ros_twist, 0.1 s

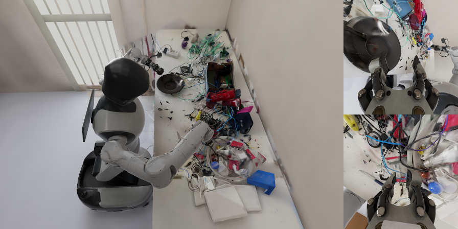R 516 -96 119, 26 30 -92, 69 -72 -4, 26. L 248 512 169, 81 -37 -45, 10 -67 73, 65. Camera 270 -693 1184, 3 61 -80, 100 -4 0

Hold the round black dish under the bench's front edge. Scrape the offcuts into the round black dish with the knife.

right_twist: {linear: {x: -0.098, y: -0.005, z: -0.009}, angular: {x: 0.06, y: -0.05, z: 0.68}}
right_gripper: {position: 0.027}
left_twist: {linear: {x: -0.068, y: 0.045, z: -0.032}, angular: {x: -0.62, y: 0.06, z: 0.40}}
left_gripper: {position: 0.054}
